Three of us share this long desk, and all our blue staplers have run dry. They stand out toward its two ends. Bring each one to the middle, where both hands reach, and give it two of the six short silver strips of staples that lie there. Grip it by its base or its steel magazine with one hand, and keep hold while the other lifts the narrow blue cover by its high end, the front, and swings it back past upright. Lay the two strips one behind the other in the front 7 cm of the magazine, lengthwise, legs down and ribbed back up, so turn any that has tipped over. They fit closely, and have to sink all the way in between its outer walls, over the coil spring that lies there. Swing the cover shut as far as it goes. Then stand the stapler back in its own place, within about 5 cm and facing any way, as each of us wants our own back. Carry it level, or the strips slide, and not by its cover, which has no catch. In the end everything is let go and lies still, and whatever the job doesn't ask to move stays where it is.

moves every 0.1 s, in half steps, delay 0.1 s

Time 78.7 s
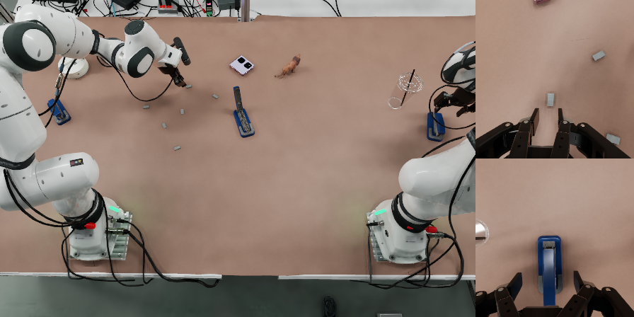C565 R701765419500600500597500477081e650619349 L438774467527596511538500408032e365641386

L522526508500508500507
L526530510500508500500
L524530510500508500500
L516530510500506500500
L506528510
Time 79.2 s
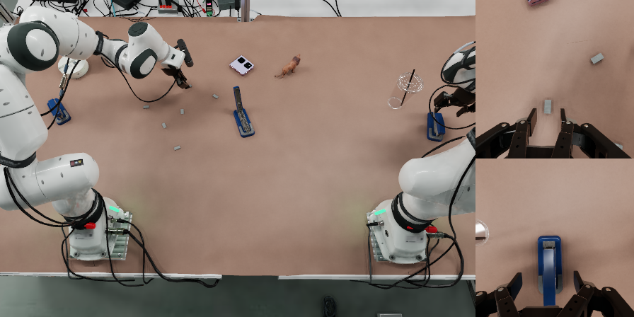C565 R701765419500600500597500477081e650619349 L442777467528595510536499407039e365644389

L500526508
L498522508502504504500
L498520506502504504500
L500516506504504502500
L500514506
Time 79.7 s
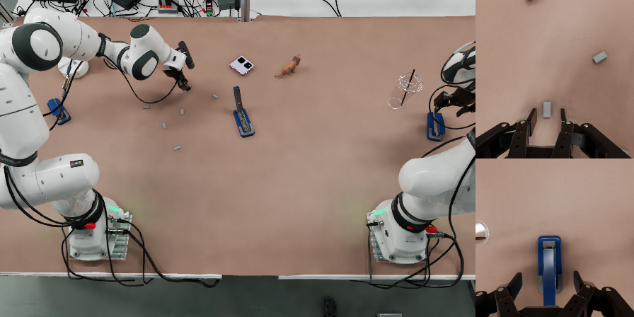C565 R701765419500600500597500477081e650619349 L442780467528596509535498406039e366647391

L500512508
L500512508
L502512508
L502512508
L502512508
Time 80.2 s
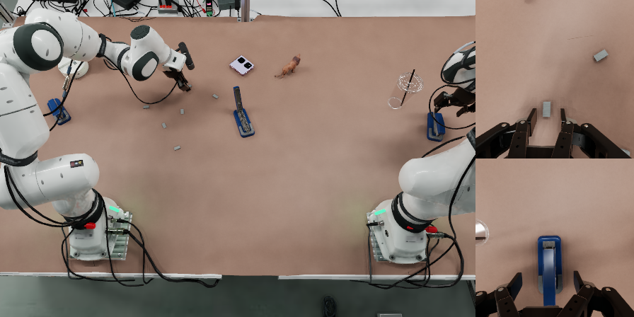C565 R701765419500600500597500477081e650619349 L442781467528596509535498406039e366647391

L502510508
L502508508
L502506506
L502504504
hold
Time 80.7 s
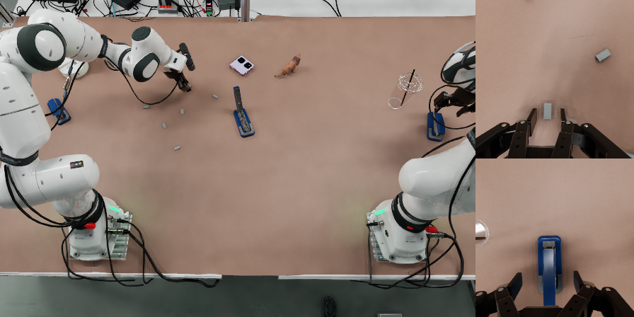C565 R701765419500600500597500477081e650619349 L442783468528596510534500406039e367648392

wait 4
L498502498
L498504498
L498506498
L500506498
L500506498
L500506498
L500506498
L500506498
L500506498
L500506498
L500506498
L500506498498500500461
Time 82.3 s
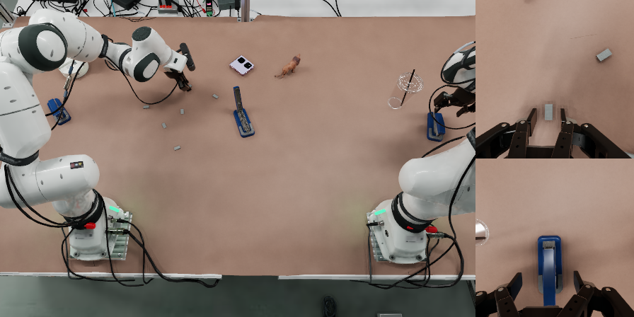C565 R701765419500600500597500477081e650619349 L442783468528596511534501406039e368648392

L500506498498500500461
L500506498498500500462
L496508496498500502477
L494502492498500502490
L494502492498500502490
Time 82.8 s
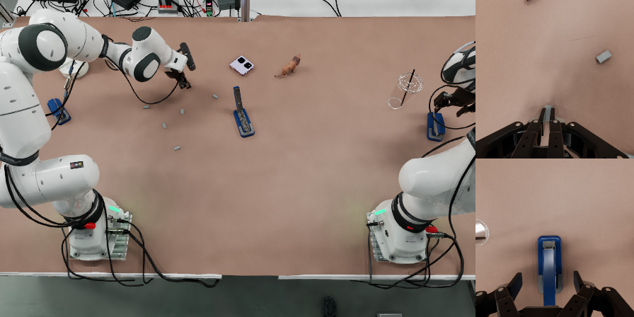C565 R701765419500600500597500477081e650619349 L443782468528595511534501406010e368647391

L494502492498500502490
L494502492
L494502492
L494502492
L494502492
L494482492
L494460492
L500438486498496502490
L506414480496494502490
L519416454496484506490
L531428428494474510490
L537446409494468512490
L543458399494464514490
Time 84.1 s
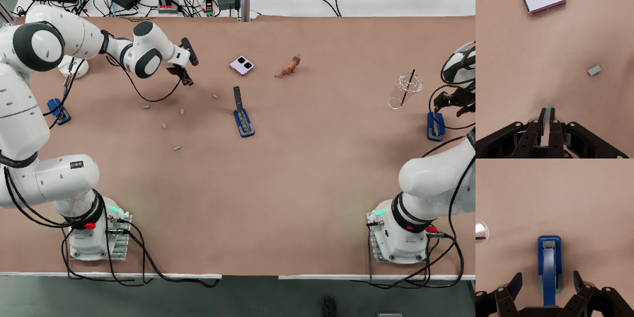C565 R701765419500600500597500477081e650619349 L448775465528595511540499408010e370643388

L541462403496462512490
L537464409498462512490
L535462413498460510490
L535462413498458510490
L533462418498460510490
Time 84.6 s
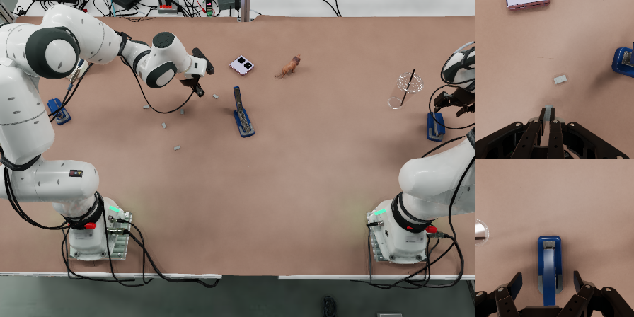C565 R701765419500600500597500477081e650619349 L459773449520597511558498419010e384635380

L535464417498460510490
L533464416498460510490
L529466418498460510490
L531466418498460510490
L531466420496458510490
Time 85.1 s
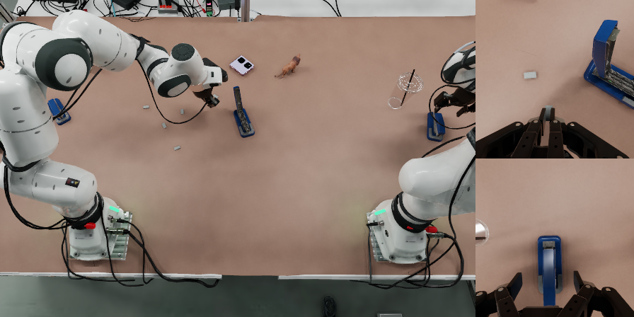C565 R701765419500600500597500477081e650619349 L470772435514598511575497434010e394631373

L527466428498462510490
L533466434496456510490
L539466437494452510490
L547468449494446510490
L555468459492444508490
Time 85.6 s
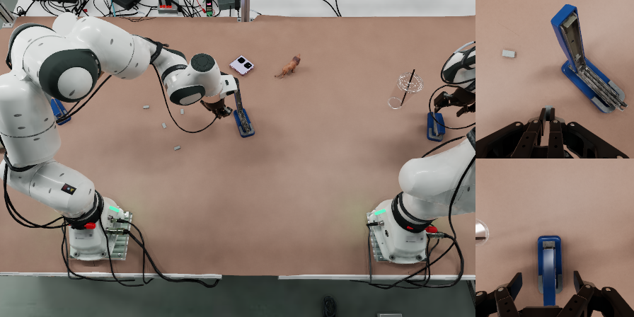C565 R701765419500600500597500477081e650619349 L480771421506599509589498454010e401630367

L560472471492444506490
L562480479490442504490
L564488485488442504490
L566492487488442504490
L570494487488442502490
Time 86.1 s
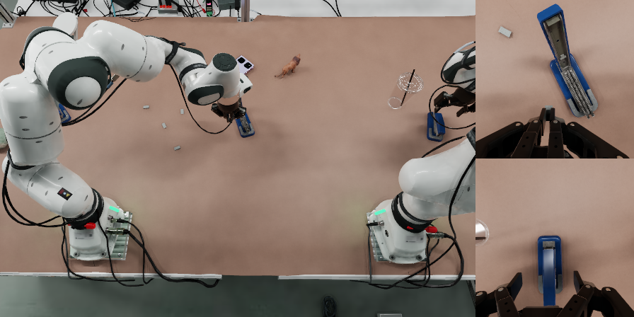C565 R701765419500600500597500477081e650619349 L491768415501600504599500486010e407631365

L568492485488444502490
L552490489490458500490
L544488489492464500490
L538488491492466500490
L534486492494466502490
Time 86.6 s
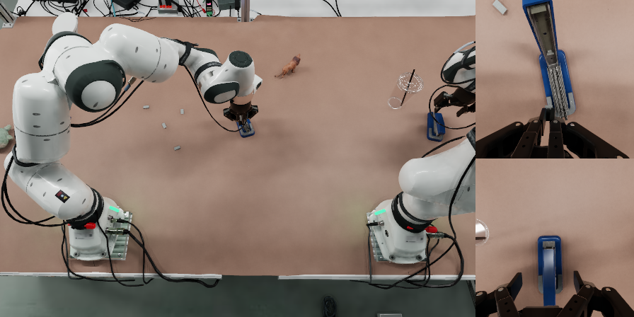C565 R701765419500600500597500477081e650619349 L501769413501600498599499513010e413637367

L532486490494470502490
L526490492496476502490
L518494492496482502490
L512500494496486502490
L510502494496486502490
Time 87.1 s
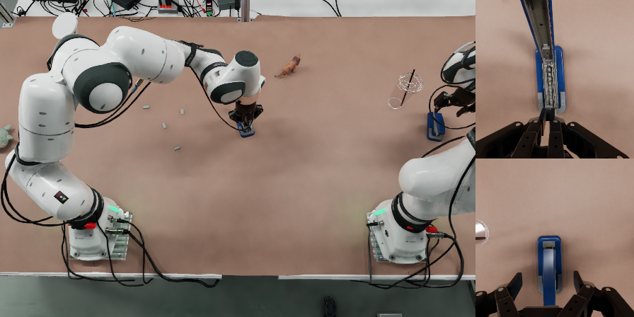C565 R701765419500600500597500477081e650619349 L506771412502600496597499525010e416639368

L510500494498488502490
L508494496498490502490
L508488496498490500490
L508484496500492500490
L506482496500492500490
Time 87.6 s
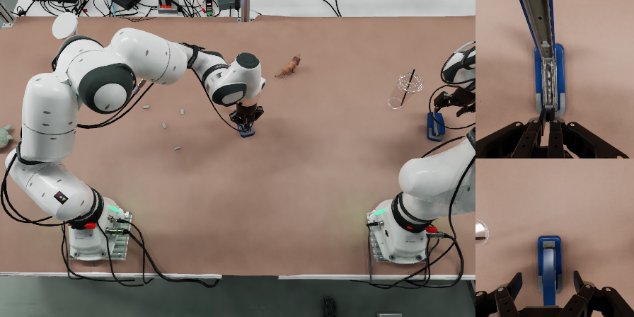C565 R701765419500600500597500477081e650619349 L506773412501600495596500527010e417641369

L506482496500492500490
L506482496500492500490
L504484496500494500490
L500486496
L496488496
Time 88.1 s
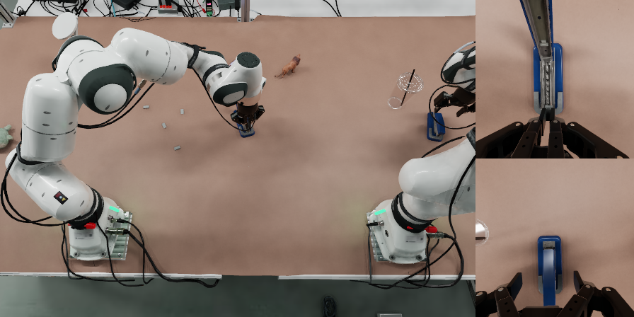C565 R701765419500600500597500477081e650619349 L507772411502600495595499530010e417641369

L494490496
L494492498
L494494498
L496498498
L496502498
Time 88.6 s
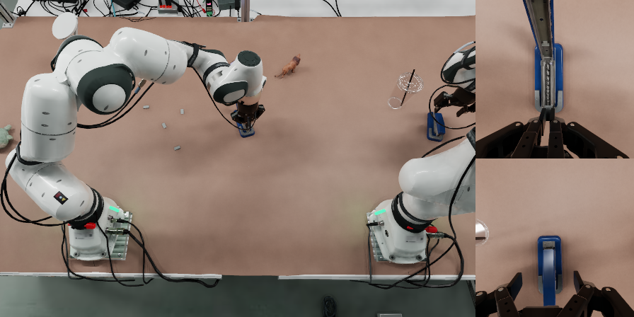C565 R701765419500600500597500477081e650619349 L507771411502600495595500531010e417640368

L496504496
L496504496
L496502498
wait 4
L498504504
L498510506
L498512506
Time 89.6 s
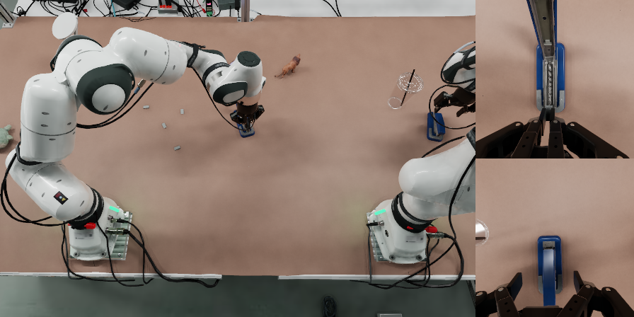C565 R701765419500600500597500477081e650619349 L506771411501600495595501530010e417640368

L500510506
L502508504
L504508504
L504506504
L504506504
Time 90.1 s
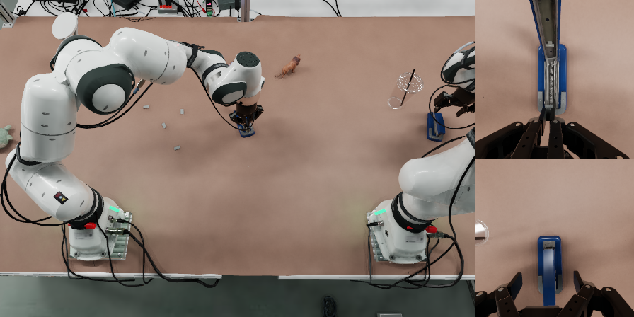C565 R701765419500600500597500477081e650619349 L506772411501600495595501531010e417640368

L504506504
L504506502
L502506502
L502506502
L502504502
L502502502
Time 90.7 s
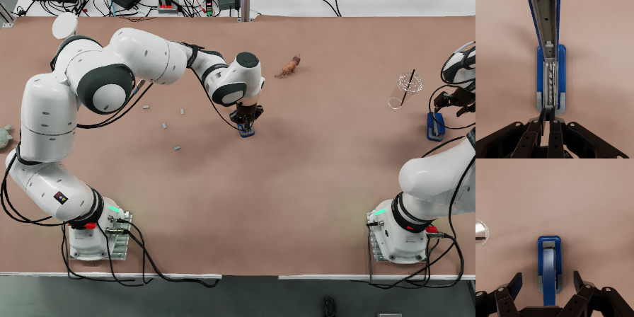C565 R701765419500600500597500477081e650619349 L506772411502600495595500531010e417640368

L502500504
L502498504
L502498504
L504498502
L504498502
hold
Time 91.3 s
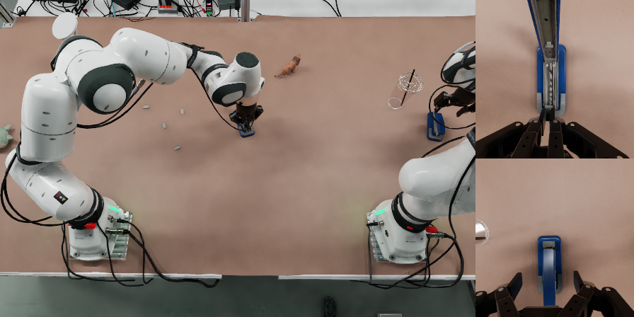C565 R701765419500600500597500477081e650619349 L506772412502600495595500531010e417641368

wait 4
L500504498
L500504498
L500504498
L500504500
L500504500
hold
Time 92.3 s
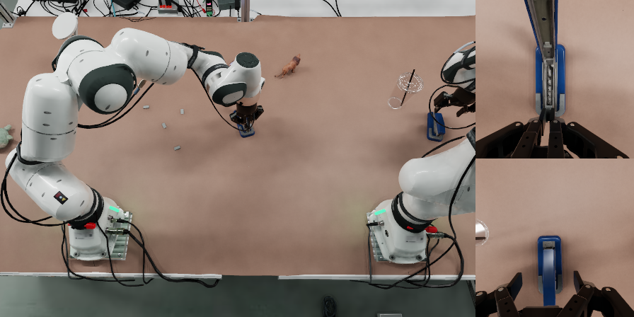C565 R701765419500600500597500477081e650619349 L506773412502600495595500531010e417641369

L500504500
L500504500
L500504500
hold
hold
hold
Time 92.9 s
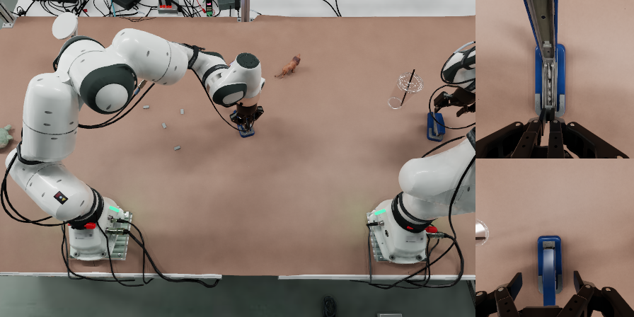C565 R701765419500600500597500477081e650619349 L506774412502600494595500531010e418642369

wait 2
L500500500500500500514
L500500500500500500514
L500498500500500500514
L500496500500500500506
L500484500500500500508
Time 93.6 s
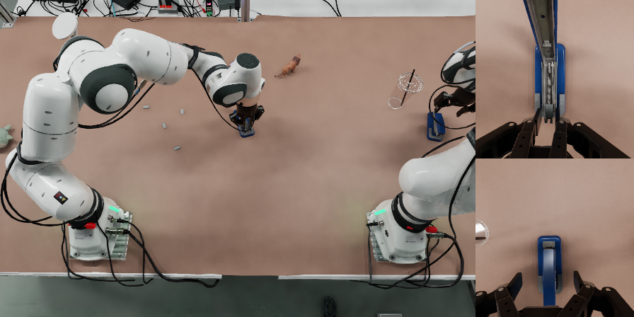C565 R701765419500600500597500477081e650619349 L506774412502600494595500531024e418642369

L500474500500500500508
L470472508504502502508
L436474515508504504500
L414476517510506506500
L392482520512506506500
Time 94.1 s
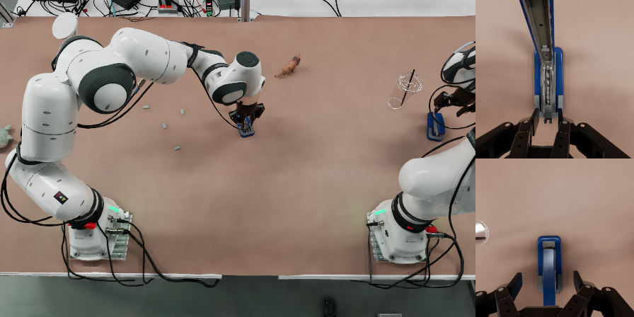C565 R701765419500600500597500477081e650619349 L505772413502600496596500529032e416640369

L382486518514506506500
L376490516514506506500
L398490507512504504500
L400490507512504504500
L396490511512506504500
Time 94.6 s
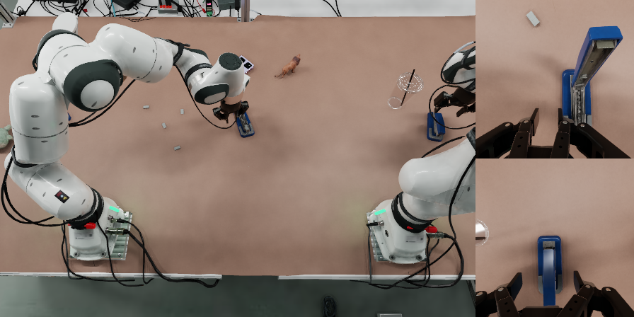C565 R701765419500600500597500477081e650619349 L490773418499600504597500525032e411634366

L388492516514506504500
L404490511510504502500
L400490509510504502500
L398488509512504502500
L388488514514504504500
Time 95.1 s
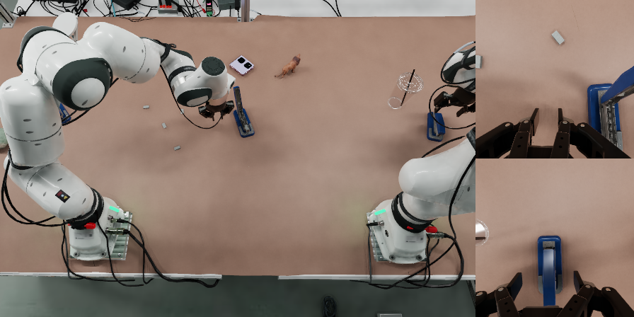C565 R701765419500600500597500477081e650619349 L475774422497599511598500521032e406630364

L406488507512502502500
L404486507512500502500
L402486507512500502500
L396488509514500502500
L410488505510498500500
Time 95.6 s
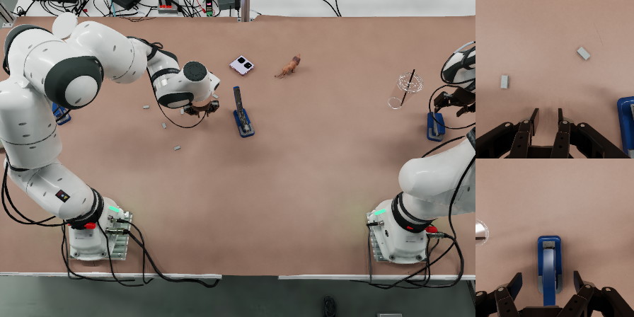C565 R701765419500600500597500477081e650619349 L460775427496598519599501515032e402627362

L418486501510496500500
L430484499508496500500
L436484499508496498500
L444484497508496498500
L450484495506496498500
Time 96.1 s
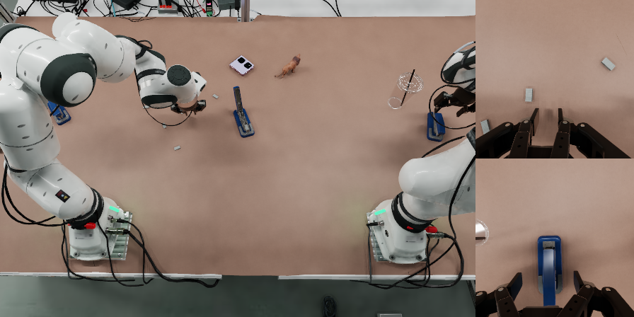C565 R701765419500600500597500477081e650619349 L448776430496597525599501512032e399626362

L458484493506494498500
L464482493504494498500
L468482492504494498500
L468482492504494498500
L468482492506494498500
